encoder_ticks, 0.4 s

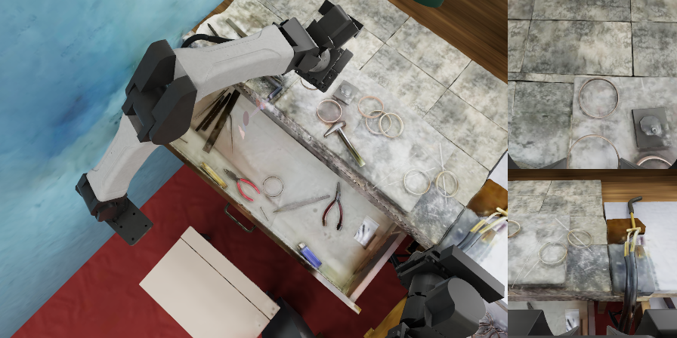R joints 8 79 35 9 6 5, 359 -266 70, 82 1 -57, 1 -100 -1, 31. L joints -17 136 116 -37 -12 -15, 543 171 45, 57 4 -82, 5 -100 -2, 57. Camera 149 -7 755, 18 17 -97, 68 -74 -1
2144,2949,2446,2149,2121,2106,31,1860,3594,3371,1627,1917,1877,57

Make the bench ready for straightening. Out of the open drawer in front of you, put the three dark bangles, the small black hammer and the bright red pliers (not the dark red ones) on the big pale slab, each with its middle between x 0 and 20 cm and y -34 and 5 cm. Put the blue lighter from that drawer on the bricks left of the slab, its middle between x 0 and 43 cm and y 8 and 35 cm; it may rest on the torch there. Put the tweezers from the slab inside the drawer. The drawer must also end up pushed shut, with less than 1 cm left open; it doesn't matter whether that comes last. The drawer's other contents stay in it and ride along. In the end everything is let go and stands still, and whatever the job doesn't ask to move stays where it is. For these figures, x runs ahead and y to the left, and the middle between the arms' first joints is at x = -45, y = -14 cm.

2144,2949,2446,2149,2121,2106,31,1863,3631,3372,1668,1940,1888,47
